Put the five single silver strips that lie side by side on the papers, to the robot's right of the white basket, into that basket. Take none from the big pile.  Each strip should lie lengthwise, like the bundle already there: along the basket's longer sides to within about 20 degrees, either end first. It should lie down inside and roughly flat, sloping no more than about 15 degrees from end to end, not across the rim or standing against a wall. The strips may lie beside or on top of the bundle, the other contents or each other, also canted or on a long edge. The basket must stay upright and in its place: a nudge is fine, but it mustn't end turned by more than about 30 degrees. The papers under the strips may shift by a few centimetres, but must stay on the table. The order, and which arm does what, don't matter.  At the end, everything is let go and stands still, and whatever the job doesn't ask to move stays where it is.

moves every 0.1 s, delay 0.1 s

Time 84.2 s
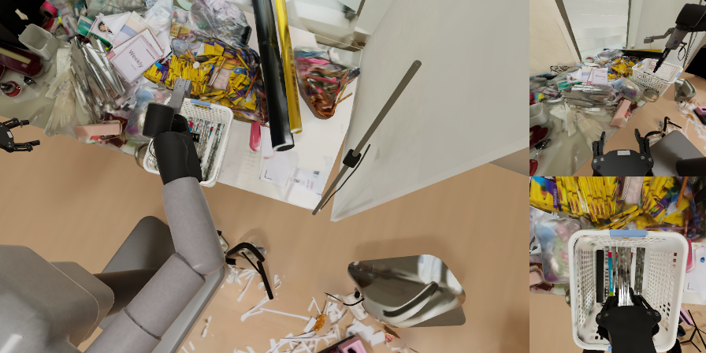C576 R440739338503599516598500481023e464663253 L327726340569557545555499417071e287699229

R500460487518499496500
R499464487518499497500
R500480491511499498500
R500495495
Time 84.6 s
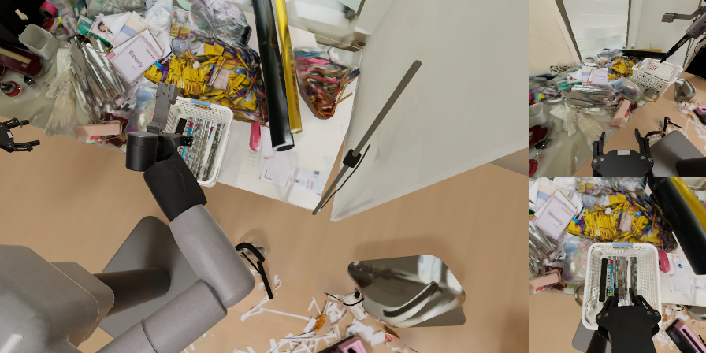C576 R439721335508590543598500481023e478661240 L327726340569557545555499417071e287699229

hold
hold
hold
hold
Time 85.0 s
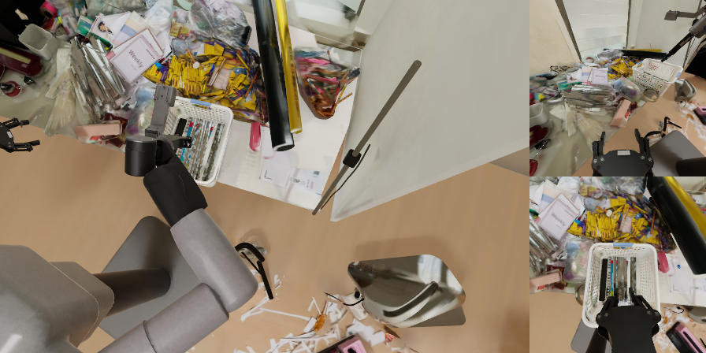C576 R439720333508589545598500482023e480661238 L327726340569557545555499417071e287699229

hold
hold
hold
hold
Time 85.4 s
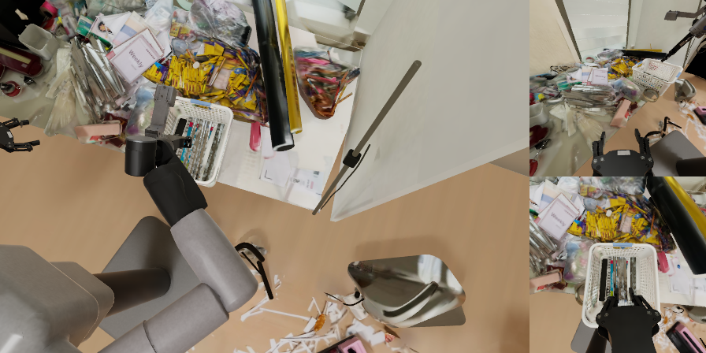C576 R439720333508589545598500482023e480661238 L327726340569557545555499417071e287699229

hold
hold
hold
hold
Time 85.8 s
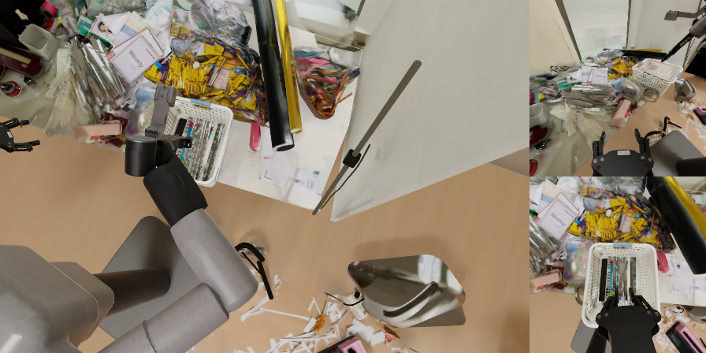C576 R439720333508589545598500482023e480661238 L327726340569557545555499417071e287699229

hold
hold
hold
hold
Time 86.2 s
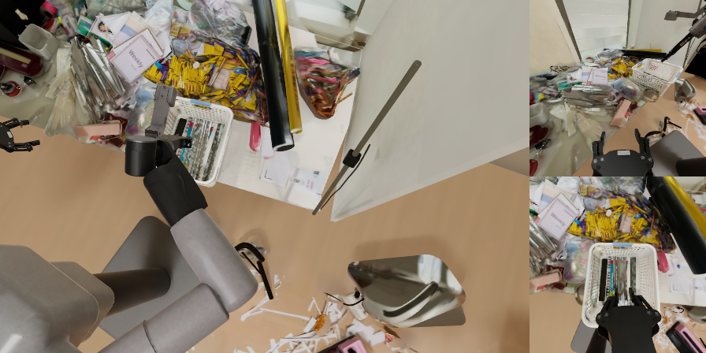C576 R439720333508589545598500482023e480661238 L327726340569557545555499417071e287699229

done
